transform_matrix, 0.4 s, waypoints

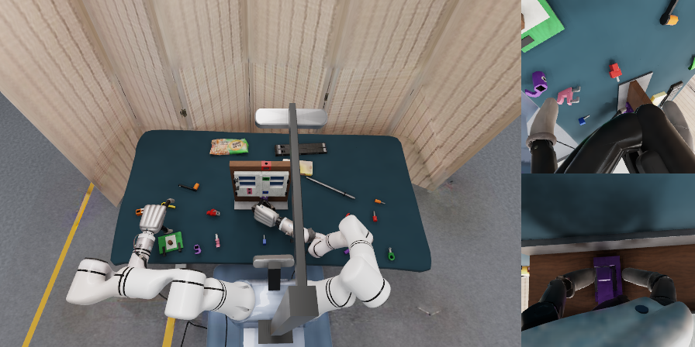R 428 15 46, 87 -2 -49, 5 100 6, 31, tips 14 94 120, 4 124 151, -8 78 94, -25 82 77, -43 76 77. L 327 393 165, 31 -58 -76, 91 -5 41, 100, tips 29 68 141, 40 161 142, 34 75 79, 51 74 70, 61 80 51. Camera -129 49 1255, 51 -2 -86, -2 -100 0
right matrix: -0.483 0.053 0.874 0.428 0.080 0.997 -0.016 0.015 -0.872 0.063 -0.485 0.046; gripper: 0.031; thumb: 0.014 0.094 0.120; index: 0.004 0.124 0.151; middle: -0.008 0.078 0.094; ring: -0.025 0.082 0.077; little: -0.043 0.076 0.077
left matrix: 0.276 0.911 0.308 0.327 0.816 -0.052 -0.575 0.393 -0.508 0.410 -0.758 0.165; gripper: 0.100; thumb: 0.029 0.068 0.141; index: 0.040 0.161 0.142; middle: 0.034 0.075 0.079; ring: 0.051 0.074 0.070; little: 0.061 0.080 0.051

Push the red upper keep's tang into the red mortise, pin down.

right matrix: -0.487 0.062 0.871 0.430 0.083 0.996 -0.025 0.011 -0.870 0.060 -0.490 0.044; gripper: 0.038; index: 0.004 0.123 0.151
